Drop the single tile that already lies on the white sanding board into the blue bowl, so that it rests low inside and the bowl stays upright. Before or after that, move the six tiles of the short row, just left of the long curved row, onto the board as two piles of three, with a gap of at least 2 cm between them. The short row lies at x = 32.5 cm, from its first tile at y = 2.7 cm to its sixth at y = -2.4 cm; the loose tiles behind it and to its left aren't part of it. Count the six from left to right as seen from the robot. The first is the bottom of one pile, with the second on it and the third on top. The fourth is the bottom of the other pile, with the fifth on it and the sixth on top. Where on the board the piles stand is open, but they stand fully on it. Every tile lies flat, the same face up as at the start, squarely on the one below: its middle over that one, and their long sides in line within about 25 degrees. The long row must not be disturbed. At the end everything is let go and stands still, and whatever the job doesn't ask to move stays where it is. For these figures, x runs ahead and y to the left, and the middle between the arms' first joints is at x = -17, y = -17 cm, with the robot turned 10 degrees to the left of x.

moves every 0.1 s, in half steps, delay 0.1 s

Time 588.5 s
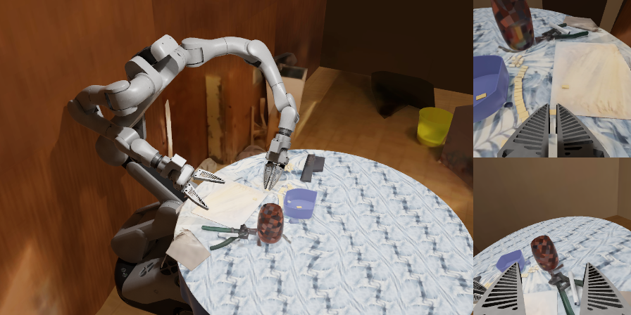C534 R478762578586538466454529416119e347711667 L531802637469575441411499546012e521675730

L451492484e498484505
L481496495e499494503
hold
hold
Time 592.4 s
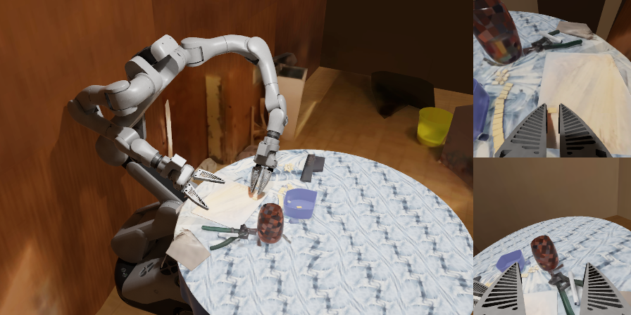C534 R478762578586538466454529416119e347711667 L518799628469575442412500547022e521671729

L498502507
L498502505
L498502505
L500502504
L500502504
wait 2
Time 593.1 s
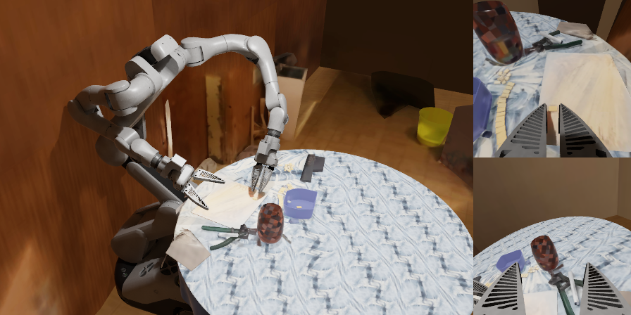C534 R478762578586538466454529416119e347711667 L518799629469575442412500547022e521670730

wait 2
L509502501e499502498
L530504506e502510495
L560508511498498501500e503520490
L580512519e503532486
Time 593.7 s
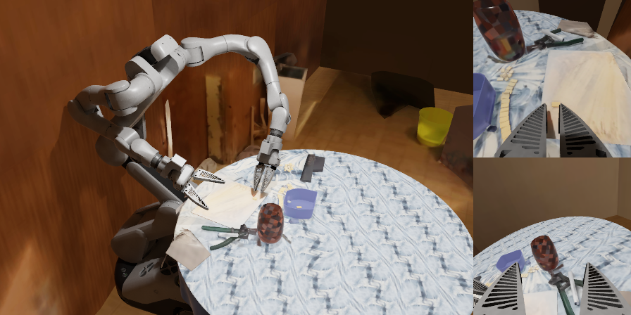C534 R478762578586538466454529416119e347711667 L523799630469576442412500547022e521671729

L592512527e502538484
L592512538e502542482
L586512546e502544482
L573510545e501540485
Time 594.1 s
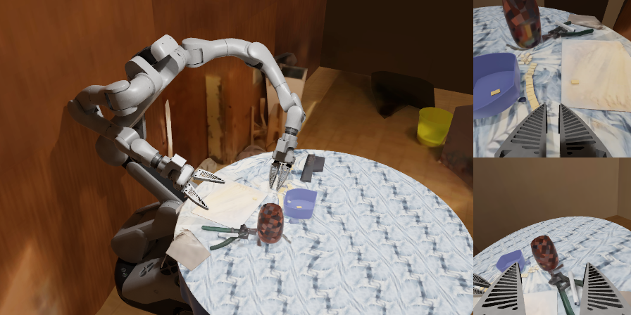C534 R478762578586538466454529416119e347711667 L541802638469576442412500547022e522677727

L555508537498500501500e499534487
L532504522e499522492
L511502506e500510496
L501498497
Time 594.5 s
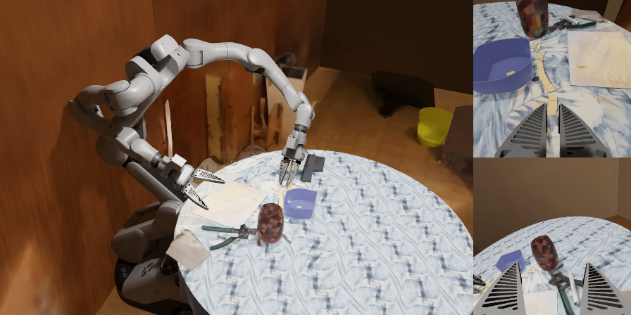C534 R478762578586538466454529416119e347711667 L550803645469576442412500547022e522683725

L500498496
L502496493
L502496493
L500498494
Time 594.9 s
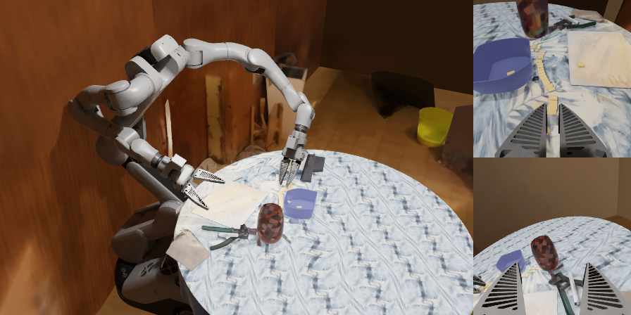C534 R478762578586538466454529416119e347711667 L550803645469576442412500547022e522683725

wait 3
L500502500
L500506500
L500508500
L498508501
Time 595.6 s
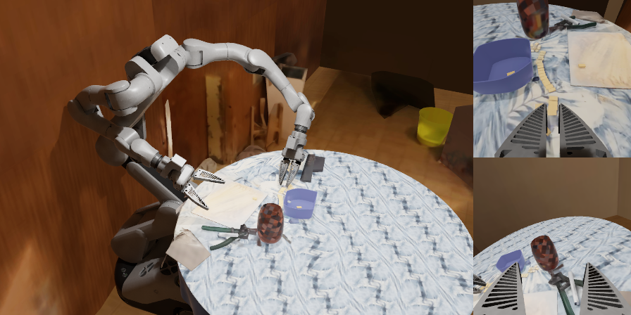C534 R478762578586538466454529416119e347711667 L550804645469575442412500547022e522684724

L497508499
L500508500
L500508500
L499506498
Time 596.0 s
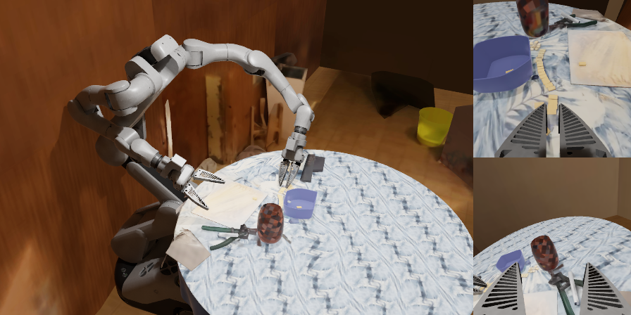C534 R478762578586538466454529416119e347711667 L550805645469575442412500547022e522685724

L499504498
L499502498
hold
hold
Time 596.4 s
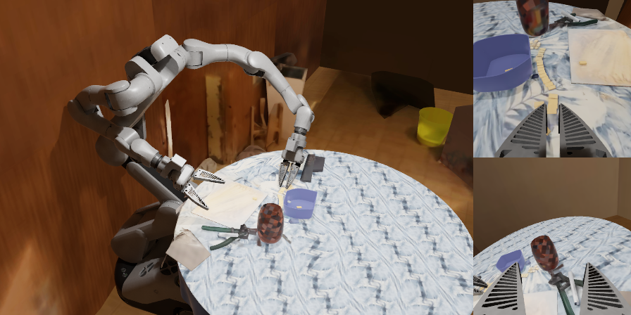C534 R478762578586538466454529416119e347711667 L550806645469575442412500547022e522686723

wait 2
L500502500
hold
L500502500500500500495
L500500500500500500495
L500500500500500500494
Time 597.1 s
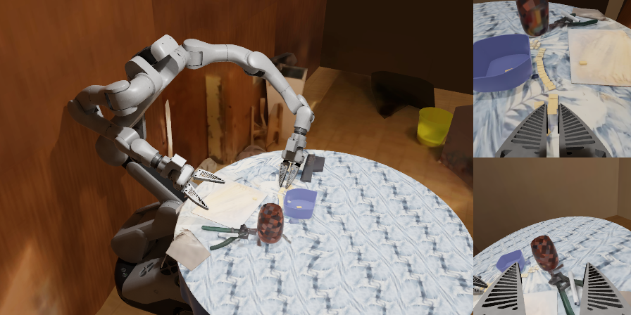C534 R478762578586538466454529416119e347711667 L550806645469575442412500547018e522686723

L500500500500500500494
L500500500500500500494
L500500500500500500495
L500500500500500500495
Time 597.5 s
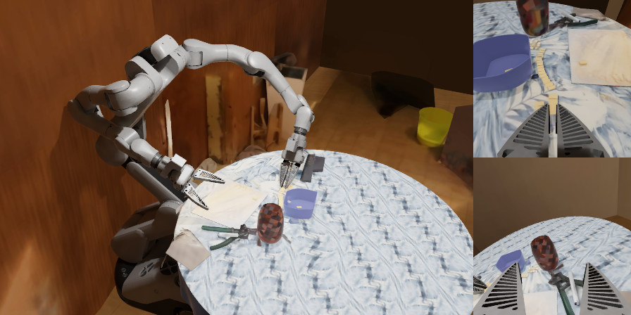C534 R478762578586538466454529416119e347711667 L550806645469575442412500547012e522686723

L500500500500500500495
L502496506500500500507
L505494509
L507488512
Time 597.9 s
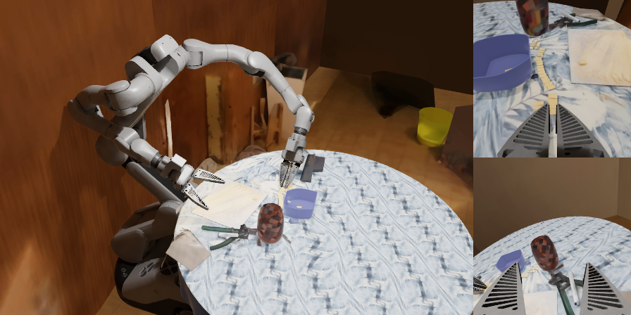C534 R478762578586538466454529416119e347711667 L550806645469575442412500547011e522686724

L509484514
L504474505
L497468497
L499478498
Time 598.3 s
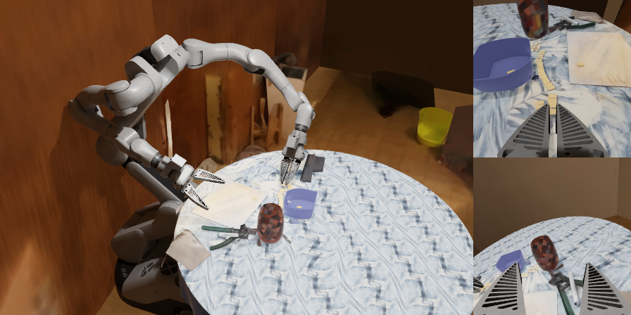C534 R478762578586538466454529416119e347711667 L551803647469575442412500547011e522684725

L503492503
L502502506
L500502504
L500502504
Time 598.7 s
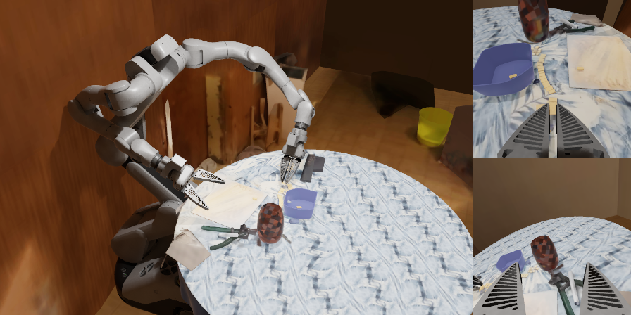C534 R478762578586538466454529416119e347711667 L551800646469575441412500547011e522681726

L501502504
L501502504
hold
L494502496e501496502
L476502481e500488504
L448502464e500478511
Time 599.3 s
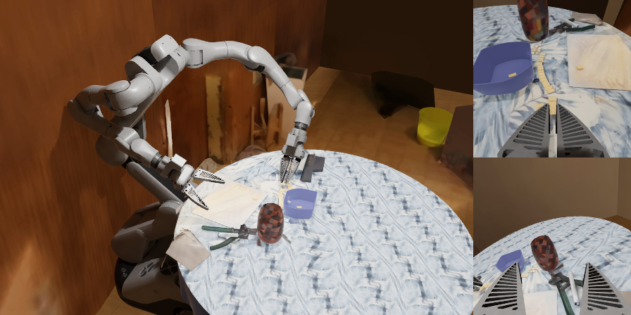C534 R478762578586538466454529416119e347711667 L550800646469575442412500547012e522681727

L425500456e499472513
L410498455e498468516
L403494458e498468516
L408490467e496470517
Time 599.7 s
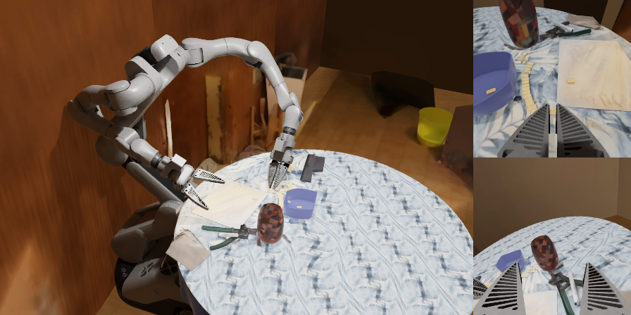C534 R478762578586538466454529416119e347711667 L534802637469575442411500546012e521675730

L423488478e497474514
L451492489e497484510
L481494495e500492504
L495496498
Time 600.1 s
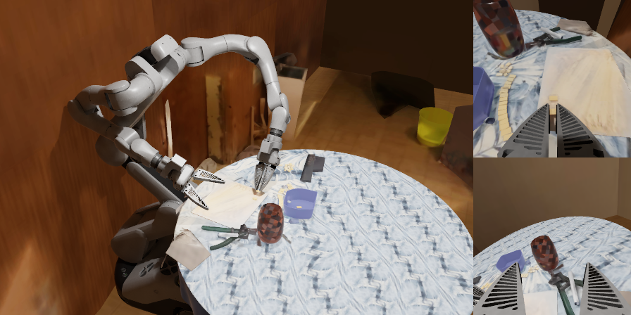C534 R478762578586538466454529416119e347711667 L521800633469575442412500547012e521671732

L499498498
hold
hold
L495502493
L493504488
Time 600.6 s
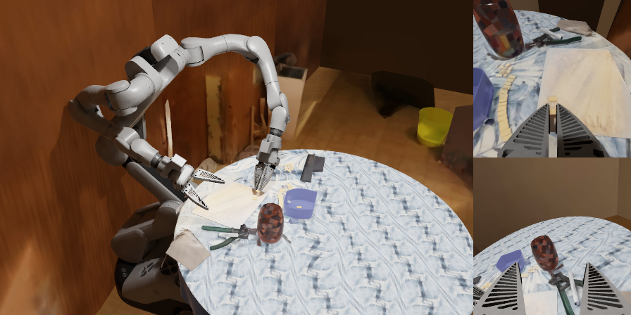C534 R478762578586538466454529416119e347711667 L521800633469575442412500547012e521671732

L490504485
L489502483
L490502485
L490502485
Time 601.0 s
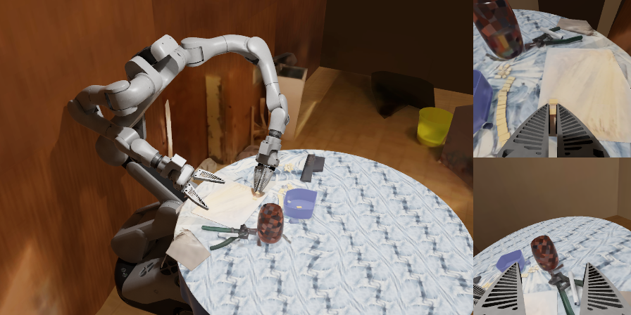C534 R478762578586538466454529416119e347711667 L520801631469575442412500547012e521672730

L491500486
L491500488
L491500488
L491502488
